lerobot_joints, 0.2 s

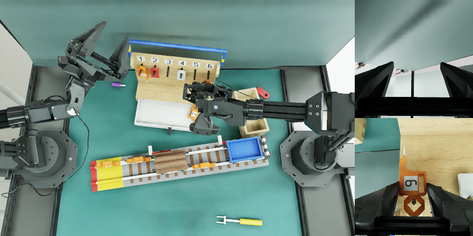R joints -11 12 8 -42 70 -80, 212 -91 172, 63 -9 -78, 15 99 0, 36. L joints 17 -29 40 -49 -51 -68, 214 164 469, 76 -52 39, 1 61 79, 66. Camera -198 26 1035, 33 -2 -94, -1 -100 1
{"right_j1.pos": -11.3, "right_j2.pos": 11.8, "right_j3.pos": 7.6, "right_j4.pos": -41.9, "right_j5.pos": 69.6, "right_j6.pos": -80.0, "right_grip.pos": 52, "left_j1.pos": 17.2, "left_j2.pos": -28.7, "left_j3.pos": 39.8, "left_j4.pos": -48.6, "left_j5.pos": -51.5, "left_j6.pos": -67.7, "left_grip.pos": 95}

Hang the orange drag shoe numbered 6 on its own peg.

{"right_j1.pos": -12.3, "right_j2.pos": 12.1, "right_j3.pos": 7.8, "right_j4.pos": -41.7, "right_j5.pos": 68.5, "right_j6.pos": -80.5, "right_grip.pos": 0, "left_j1.pos": 17.2, "left_j2.pos": -28.7, "left_j3.pos": 39.8, "left_j4.pos": -48.6, "left_j5.pos": -51.5, "left_j6.pos": -67.7, "left_grip.pos": 97}
